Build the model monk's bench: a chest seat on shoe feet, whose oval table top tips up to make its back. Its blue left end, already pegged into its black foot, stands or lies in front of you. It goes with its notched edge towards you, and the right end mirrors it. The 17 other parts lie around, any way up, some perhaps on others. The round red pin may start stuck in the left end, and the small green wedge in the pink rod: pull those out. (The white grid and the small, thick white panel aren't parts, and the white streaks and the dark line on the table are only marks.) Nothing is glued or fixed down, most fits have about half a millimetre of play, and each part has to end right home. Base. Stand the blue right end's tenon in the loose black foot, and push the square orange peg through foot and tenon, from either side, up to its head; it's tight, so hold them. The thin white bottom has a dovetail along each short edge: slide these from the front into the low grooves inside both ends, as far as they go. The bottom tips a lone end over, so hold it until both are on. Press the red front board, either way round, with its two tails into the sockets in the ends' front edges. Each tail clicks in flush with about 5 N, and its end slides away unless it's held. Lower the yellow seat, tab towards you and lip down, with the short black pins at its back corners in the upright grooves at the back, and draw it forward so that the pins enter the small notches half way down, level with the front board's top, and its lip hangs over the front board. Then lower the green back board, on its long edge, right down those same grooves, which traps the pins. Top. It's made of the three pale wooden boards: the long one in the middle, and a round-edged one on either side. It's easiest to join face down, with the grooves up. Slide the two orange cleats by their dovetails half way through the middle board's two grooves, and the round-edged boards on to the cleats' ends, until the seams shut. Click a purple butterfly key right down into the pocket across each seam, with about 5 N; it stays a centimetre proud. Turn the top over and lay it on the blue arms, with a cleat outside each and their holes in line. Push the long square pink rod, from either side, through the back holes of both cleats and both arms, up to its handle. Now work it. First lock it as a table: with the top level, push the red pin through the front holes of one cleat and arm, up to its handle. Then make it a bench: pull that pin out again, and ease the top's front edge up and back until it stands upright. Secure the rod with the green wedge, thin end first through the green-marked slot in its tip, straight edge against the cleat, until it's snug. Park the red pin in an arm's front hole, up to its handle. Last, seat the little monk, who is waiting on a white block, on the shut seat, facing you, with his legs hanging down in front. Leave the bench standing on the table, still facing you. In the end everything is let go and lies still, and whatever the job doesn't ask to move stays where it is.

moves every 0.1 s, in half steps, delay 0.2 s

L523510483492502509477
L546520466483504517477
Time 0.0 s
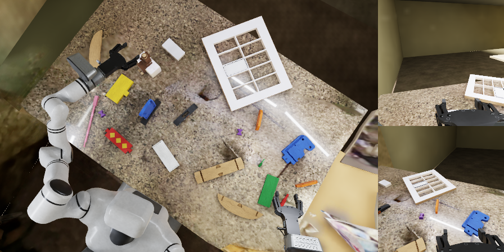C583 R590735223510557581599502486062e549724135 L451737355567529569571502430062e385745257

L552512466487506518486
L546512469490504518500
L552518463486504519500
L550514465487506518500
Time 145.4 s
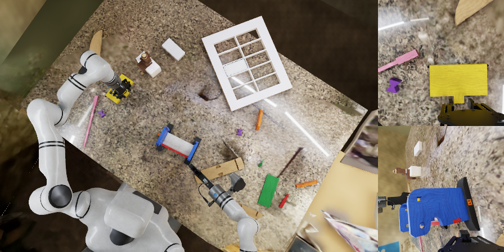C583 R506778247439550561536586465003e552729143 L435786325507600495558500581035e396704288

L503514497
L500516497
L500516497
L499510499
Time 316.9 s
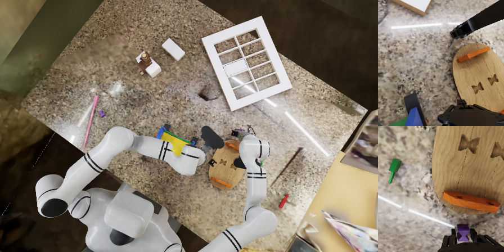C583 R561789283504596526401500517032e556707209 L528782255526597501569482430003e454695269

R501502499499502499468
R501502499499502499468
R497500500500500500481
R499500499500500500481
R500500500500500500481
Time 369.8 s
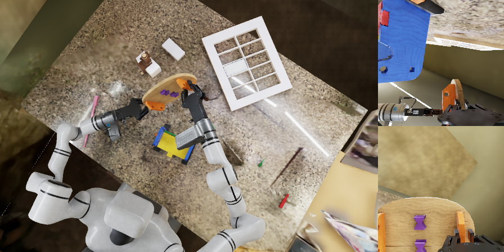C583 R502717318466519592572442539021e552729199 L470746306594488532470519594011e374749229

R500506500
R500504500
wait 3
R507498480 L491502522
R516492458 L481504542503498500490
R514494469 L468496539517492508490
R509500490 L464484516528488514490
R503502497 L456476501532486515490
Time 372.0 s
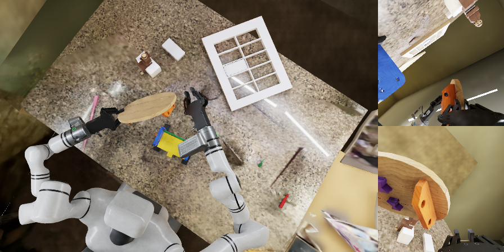C583 R504717312466519592571442539021e554729195 L448730294590493543462440570011e372743205

L489482455532500518490
L496486459529502518490
R501500501 L503490460529502518490
L514496467529506518490
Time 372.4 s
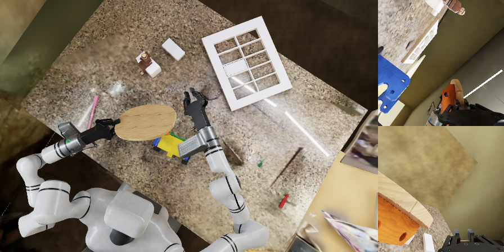C583 R504717311465519592571442539021e554729195 L446727285591496541472420553011e374741198

L523500475528508517490
R500500503 L537512482529514515490
R499500504 L549518487529518515490e492514533
R497498503 L556522494529518513490e493518547
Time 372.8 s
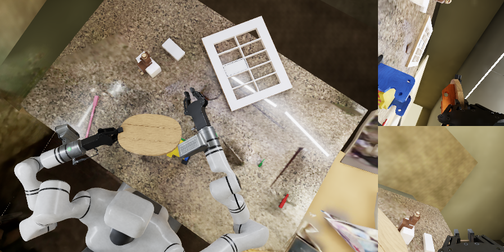C583 R504717312466519592572442539021e554729195 L450727278594499535486408536011e375741197

R497500503 L558526501530518511490
L556528507527520508490
R496500502 L547522510523518507490
R496500502 L533516508517512505490
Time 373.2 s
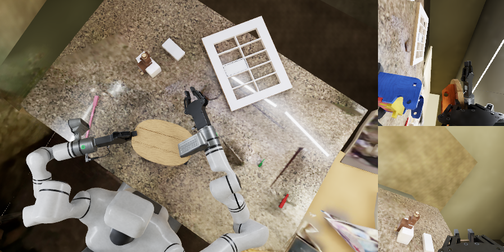C583 R505717312466519592572442539021e554729195 L461732276598502522499401515011e375745206

L524516506514510505490
L520520507510508504490e495502530
L519518506510506504490
R496500502 L512514508507504504490
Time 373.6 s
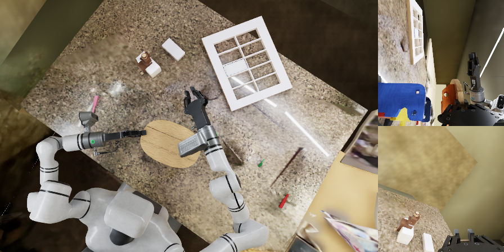C583 R504717312466519592572442539021e554729195 L468736277599504513504400502011e376749216

L506512505
L502514504
L500516503
R500500503 L500516503
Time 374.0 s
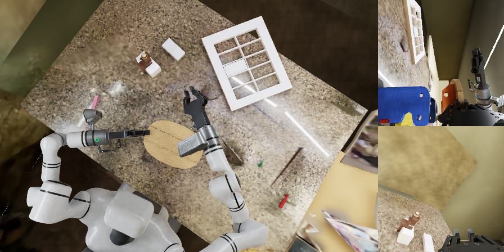C583 R504717312466519592572442539021e554729196 L470739277599506510506400498011e375749219

L500514503
L499508504e491494498
L499504504e490494499
L496502504
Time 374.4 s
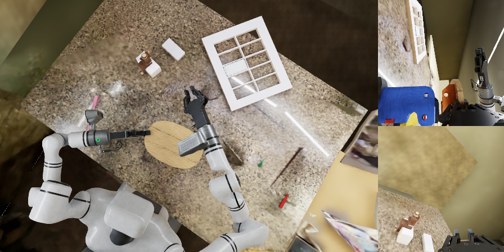C583 R504717313466519592572442539021e554729196 L470741277599506510506400498011e376749219

L497502503
hold
hold
hold
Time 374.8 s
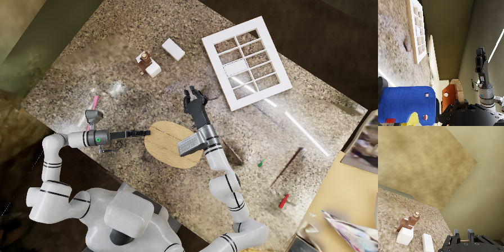C583 R504717313466519592572442539021e554729196 L470742278599506510506400498011e375749218

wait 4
L501506501
L501512501
L500510500
L500510500
L500512500
L500510500
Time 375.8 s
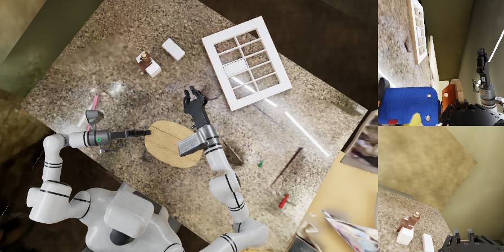C583 R504717313466519592572442539021e554729196 L470743278599505511506400498011e375749218

L499506499
L496504502e487492502
L495504503e485492502
L493508505500500497490
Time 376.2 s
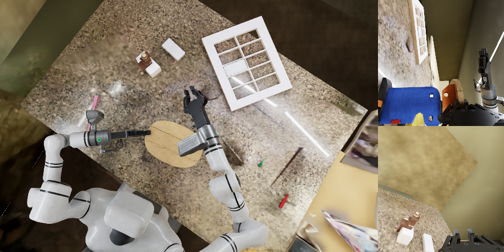C583 R504717313466519592572442539021e554729196 L470744278599505510506400498011e375749218

L496512502498500496490
L497512500497500495490
L497510500497500495490
L500512500496500496490
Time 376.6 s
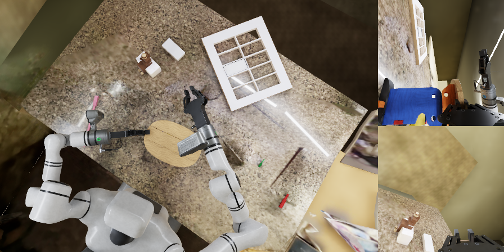C583 R504717313466519592572442539021e554729196 L469746279599503510504400498011e375748218

L501514499
L501514499500500497490e496498502
L501516499e493496502
L499514501
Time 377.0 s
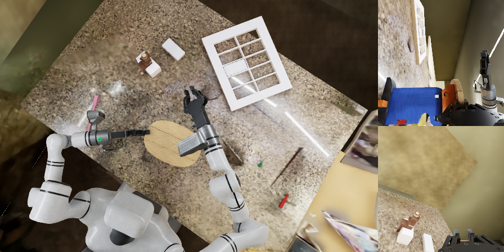C583 R504717313466519592572442539021e554729196 L469748278599501510501400499011e376749217

L500514500
L501514499
L501510499
L500508497
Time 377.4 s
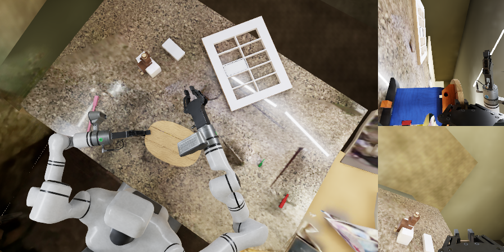C583 R504717313466519592572442539021e554729196 L469751279599500511500400499011e375749217

L501508499
L501508499e492496506
L501506499e490494505
L499504499
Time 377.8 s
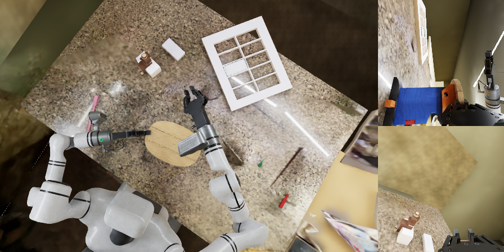C583 R504717313466519592572442539021e554729196 L469752279599500511500400499011e376749217

L500504500
hold
hold
hold
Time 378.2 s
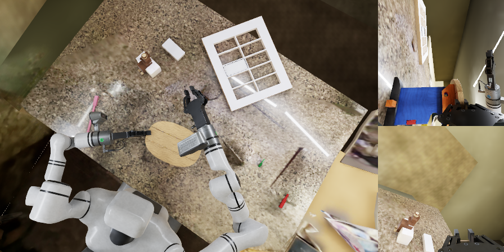C583 R504717313466519592572442539021e554729196 L469753279599500511500400499011e375748218

hold
L501502499500502500514
L501502499500502500510
L499500499500500500507
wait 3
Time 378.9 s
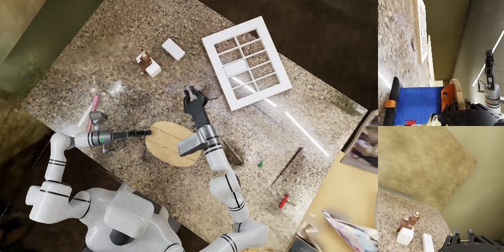C583 R504717313466519592572442539021e554729196 L469753278599499510499400500020e374748218

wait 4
L476502497
L453502496
L439510502498502514500
L435514506500506527500
L437516513505508534500
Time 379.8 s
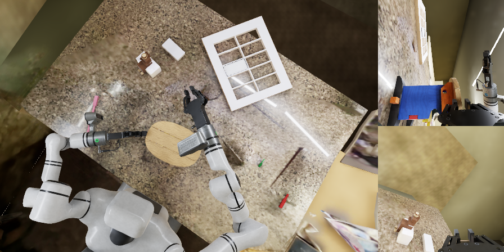C583 R504717313466519592572442539021e554729196 L463753278599501510501400500020e372746218

L443520519502508537500
L447522523504508538500
L448524528505508539500e463458550
L448524531505508539500e469458556
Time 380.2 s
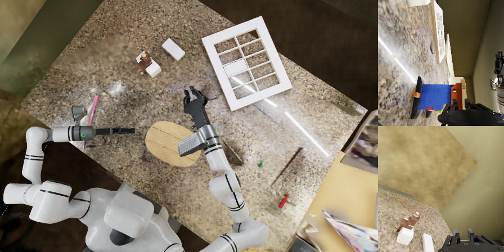C583 R504717313466519592572442539021e554729196 L451757281597524506524403499020e361738224

L452522530505508537500
L451524534505508537500
L451524537504508538500
L451522537504508538500
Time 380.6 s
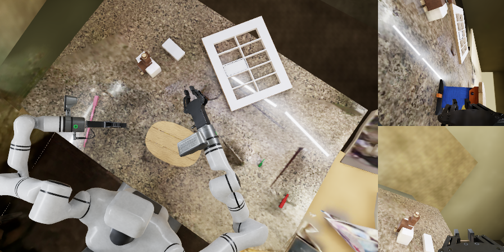C583 R504717313466519592572442539021e554729196 L440762287587548503548413495020e354728234

L452522535504508538500
L452522535504506538500
L453520538505506537500
L453520538505506537500
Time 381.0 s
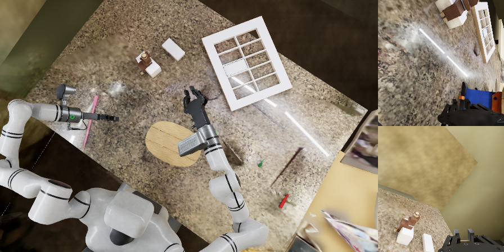C583 R504717313466519592572442539021e554729196 L430767294572570500570429492020e351718246

L453518538504506538500
L453516538505506537500
L454514539505506537500e524474551
L453516538505506537500e527478551
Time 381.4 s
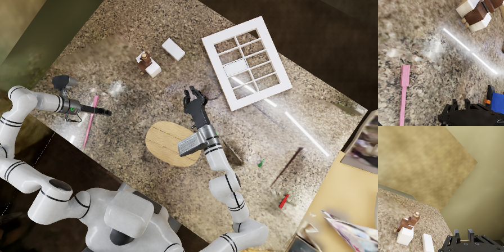C583 R504717313466519592572442539021e554729196 L420772301551586499585450488020e353709256

L457516536505508537500
L476506524503504521500
L482502524504504517500
L470510522503504521500
